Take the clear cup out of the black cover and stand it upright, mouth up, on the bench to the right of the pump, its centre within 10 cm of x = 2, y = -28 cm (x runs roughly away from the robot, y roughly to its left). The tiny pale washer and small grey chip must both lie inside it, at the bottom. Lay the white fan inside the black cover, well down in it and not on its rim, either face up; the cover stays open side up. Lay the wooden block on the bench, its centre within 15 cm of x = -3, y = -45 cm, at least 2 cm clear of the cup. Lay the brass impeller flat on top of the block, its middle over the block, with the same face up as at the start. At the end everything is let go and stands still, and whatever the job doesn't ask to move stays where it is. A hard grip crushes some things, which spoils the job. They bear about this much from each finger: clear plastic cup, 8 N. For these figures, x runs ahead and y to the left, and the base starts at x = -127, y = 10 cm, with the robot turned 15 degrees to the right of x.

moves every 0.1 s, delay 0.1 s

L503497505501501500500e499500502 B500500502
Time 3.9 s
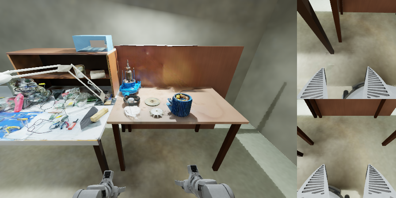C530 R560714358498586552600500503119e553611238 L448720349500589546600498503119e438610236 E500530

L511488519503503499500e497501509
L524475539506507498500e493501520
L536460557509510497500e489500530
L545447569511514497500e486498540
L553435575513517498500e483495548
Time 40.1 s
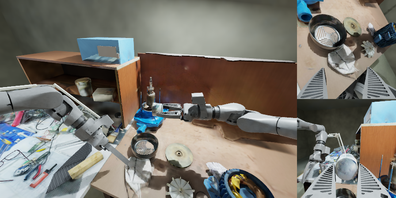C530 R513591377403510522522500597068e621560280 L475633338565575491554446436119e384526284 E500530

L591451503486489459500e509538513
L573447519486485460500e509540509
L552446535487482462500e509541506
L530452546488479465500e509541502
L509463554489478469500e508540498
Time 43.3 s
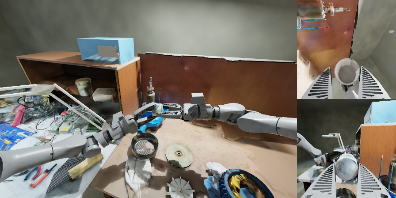C530 R513591377403510522522500598068e621560280 L510592379586473543483405474085e395562289 E500530

L502497503
L502497503
L502497503
L501497504
L501496504
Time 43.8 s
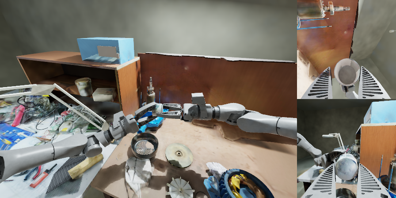C530 R513591377403510522522500597068e621560280 L511592380586473543483405474085e395563290 E500530

L501497503
L500498502
L500498502
L500498502
L500498502
L499498502
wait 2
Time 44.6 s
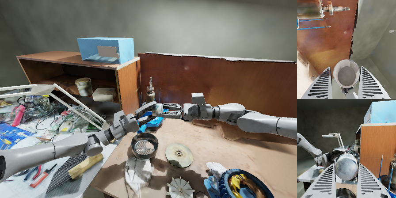C530 R513591377403510522522500597068e621560280 L511591380586473543483405474086e396562290 E500530

hold
hold
L500500500500500500490
L500500500500500500490
L500500500499500500494
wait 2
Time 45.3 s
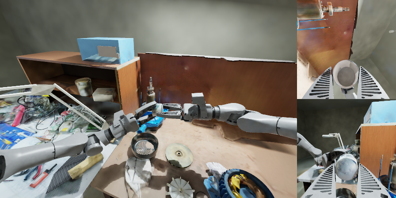C530 R513592377403510522522500597068e621560280 L511591381586473543483405474078e396562290 E500530

hold
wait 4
R500500500500500500523
R500500500500500500523
R500500501500500500514
hold
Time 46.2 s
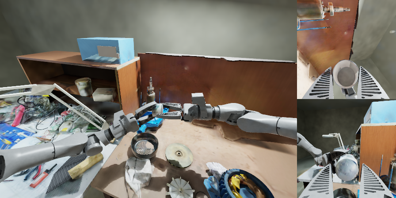C530 R513591377403510522522500598088e621560280 L511591381586474544484405475078e395562290 E500530

hold
hold
hold
R505499499500500500521
R509498498500500500521
R512498499500501500513
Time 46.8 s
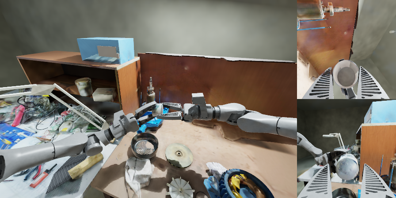C530 R514592376403510522522500598102e621560280 L511591381586473544483405474078e395562290 E500530

R511498499
R509497498
R508498498500500500511
R507498499500500500511
R507498500500500500506
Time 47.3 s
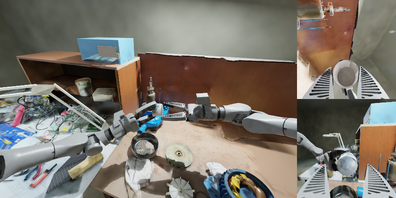C530 R518591375403510522522500598116e622559278 L511591381586473544483405474078e395562290 E500530

R507497500
R507497500
R506497500
R505497501
R505497501
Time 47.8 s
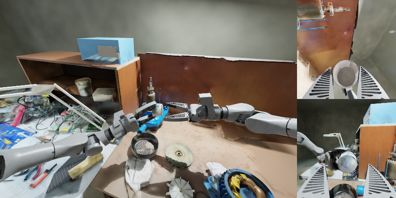C530 R521591375403511522522500598119e623559277 L511591381586473544483405474078e395562290 E500530

R504497501
R504497501
R504497501
R504497501
R504497500
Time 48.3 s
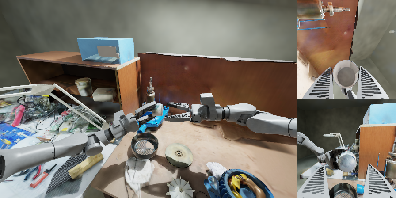C530 R523591374403511522522500598119e623558277 L511591381586473544483405474078e395562290 E500530

R504497500
R503497501
R503497501
R504497501
R504497500
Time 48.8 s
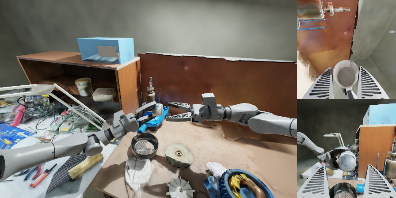C530 R524591374403511522522500598119e624558276 L511591381586473544483405474078e395562290 E500530

R504497501
R502497501
R501498501
R501498501
R501498501
R501498501
R501498501
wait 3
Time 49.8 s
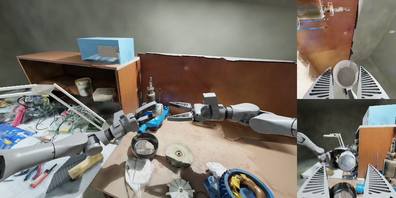C530 R525590374403510522522500598119e624558276 L511591381586473544483405474078e395562290 E500530

hold
R500501499e500499500
R503507498500498496500e501496502
R508515496500497491500e501490503
R513520495499496486500e503484504
R522523494499495483500e503479505
R533524496499496480500e504475505
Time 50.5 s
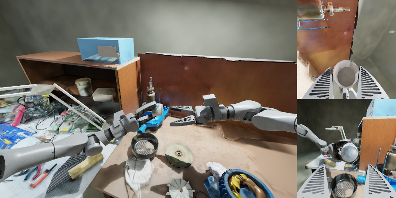C530 R529598371404524517517499598119e625554276 L511591381586473544483405474078e395562290 E500530

R544524499499497478500e504472503
R555521501499498477500e505471501
R566518501499499476500e505470499
R574513501498501475500e505470495
R579507501498503476500e505471492
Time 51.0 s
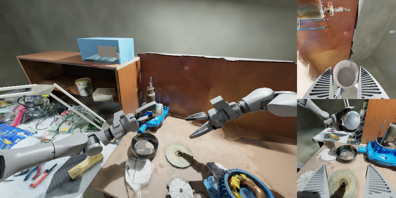C530 R555614367421560510512499599119e627541276 L511591381586473544483405474078e395562290 E500530

R582502500498505478500e505473490
R581497498498506479500e504476489
R576492498498507482500e504479489
R567490496498507485500e503483489
R556490496498506487500e502486490
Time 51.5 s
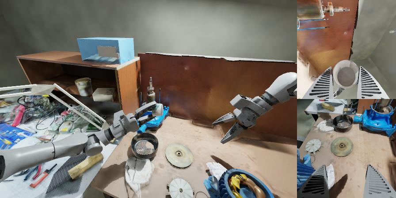C530 R594618363448585510520501598119e629530272 L511591381586473544483405474078e395562290 E500530

R541491497499505491500e502490492
R526494498500503495500e501494494
R512496500500502497500e501497497
R504499500
hold
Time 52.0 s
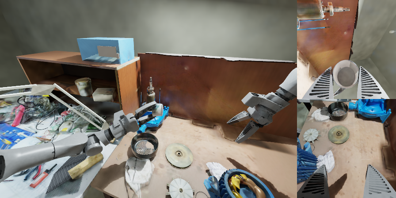C530 R608616361458590511526500597119e630527269 L511591381586473544483405474078e395562290 E500530

hold
R502500500
R502500500
hold
hold
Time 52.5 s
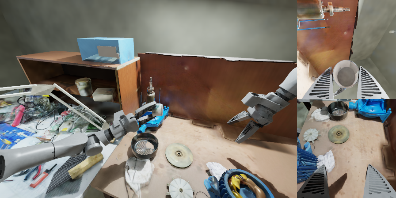C530 R608616361459590511526500597119e630527269 L511591381586473544483405474078e396562290 E500530

hold
L502501499501500501500e501500501
L509502496502502502500e503501503
L518505493504504505500e507502506
L527509491505507507500e510504509
L534512489506509508500e514505513
L541517486508510510500e518505515
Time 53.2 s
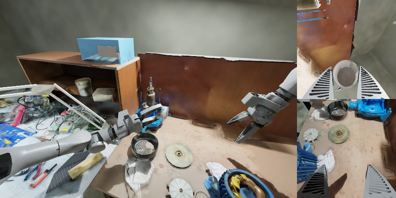C530 R608616361459591511526500597119e630527269 L519593377591477535488405470078e398563292 E500530

L545520484509510513500e520504517
L546524485510511515500e522503518
L546529487512511516500e526503520
L545534490513511517500e530502521
L543537493513511519500e532501521
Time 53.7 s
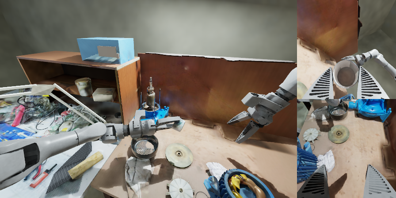C530 R608616361459591511526500597119e630527269 L541607369599498515505411454078e409565301 E500530

L540539499514509520500e534499520
L536541504514508520500e535497519
L531541510515507521500e537496518
L525539517515506522500e537494517
L520535521515505521500e538492515
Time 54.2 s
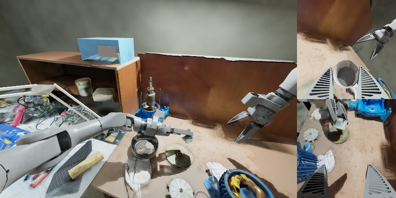C530 R608616361459591511526500597119e630527269 L557630371594533504527433431078e425564310 E500530

L516531526515503521500e537491513
L512526530515502520500e536490511
L508520531514501519500e535489509
L504514532514500518500e533488507
L502508532513499516500e530488505
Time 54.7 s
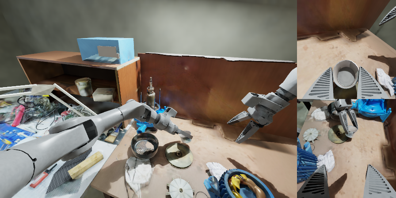C530 R608616361459591511526500597119e630527269 L560645386577563514543466416078e442559315 E500530

L500504531512499515500e528489504
L498501528511499513500e526490502
L499498523509499511500e521491501
L497497520508499509500e517493501
L499497514506499506500e513494500
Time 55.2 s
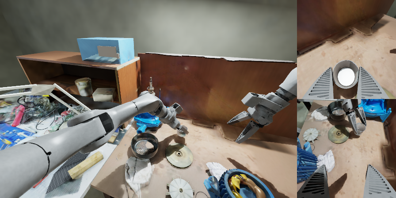C530 R608616361459591511526500597119e630527269 L559647400560575528549494413078e454555317 E500530

L499498508503499504500e508496500
L498500504e504498500
hold
hold
hold
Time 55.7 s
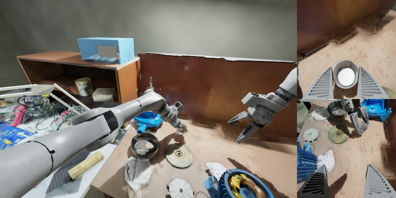C530 R608616361459591511526500597119e630527269 L558646403556577532550500414078e457553317 E500530

hold
L500506500
L500512500
L502515500
L502514499
L502512499
L502512499
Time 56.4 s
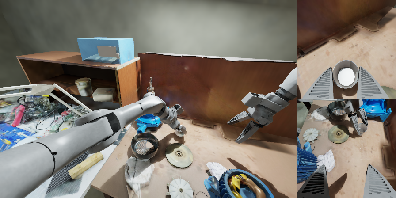C530 R608616361459591511526500597119e630527269 L558651404555577532551500414078e459554317 E500530

L502511499
L502510498
L502506499500501499522
L502503499500501499522
L502500500501500500514
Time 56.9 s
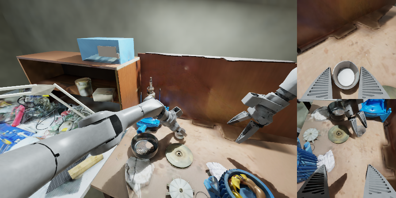C530 R608616361459591511526500597119e630527269 L558656403556577531550499414091e461555316 E500530

hold
hold
L499502499
L499502499
L500495499
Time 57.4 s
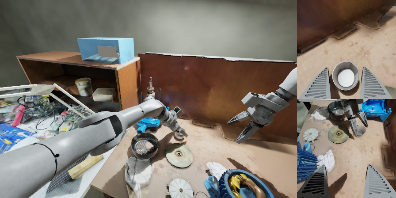C530 R608616361459591511526500597119e630527269 L558655403556577532550500414098e461555316 E500530

L501488500
L500484500
L500483501
L500482501
L500482502
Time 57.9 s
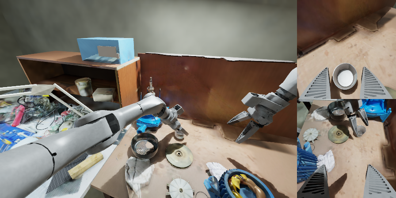C530 R608616361459591511526500597119e630527269 L558650403556577532550500413098e458555317 E500530

L500482502500500500460
L500482501500500500460
L500482501500500500460
L500488501500500500470
L500493502501500500477
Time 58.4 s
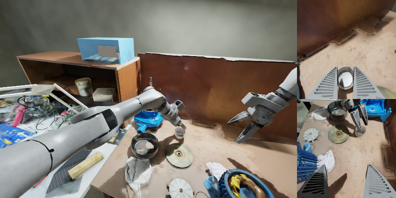C530 R608616361459591511526500597119e630527269 L558643403555577532550499413038e456553318 E500530

L500497501501500500495
L500498500
hold
hold
hold
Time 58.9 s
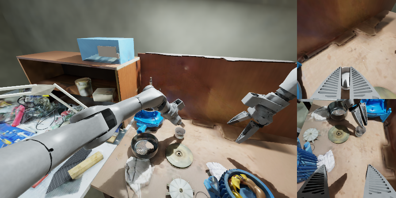C530 R608616361459591511526500597119e630527269 L558642403555577532550500413023e454551318 E500530

hold
L493496503501502501500e496495502
L471486509504506507500e485483506
L440473516507511514500e471467509
L407464519507513521500e458453509
L380462515505512525500e450444504
L368463505502508526500e447442497
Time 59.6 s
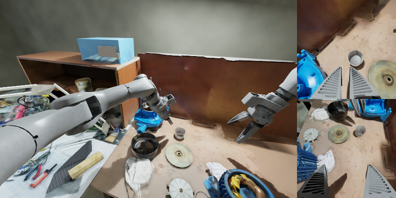C530 R608616361459591511526500597119e630527269 L532635404543586528533514407023e443540320 E500530

L370465496498504524500e450447491
L391469490497500518500e460457488
L430478492498499510500e473472490
L470487497499499504500e487487494
L492494501
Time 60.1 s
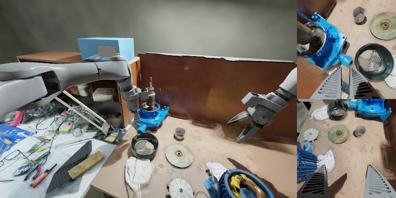C530 R608616361459591511526500597119e630527269 L483624400516596522523518404023e424520317 E500530

L499498501
L499498502
L499498502
L499498502
L500499502
L500499501
